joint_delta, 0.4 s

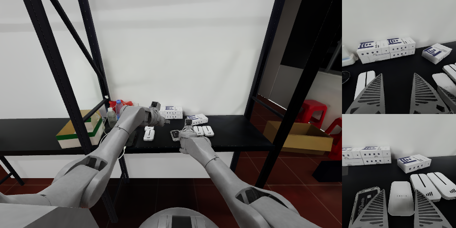R joints -60 7 -25 -72 21 -31 -36, 519 -45 24, 88 -7 -47, -8 -100 0, 74. L joints 50 10 17 -81 -22 55 5, 557 122 85, 81 -19 -56, -22 -97 0, 77. Base. Camera -241 27 557, 89 4 -46, 5 -100 -1

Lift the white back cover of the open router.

R501501500500497500501494 L500500500500500500500501 B500500500
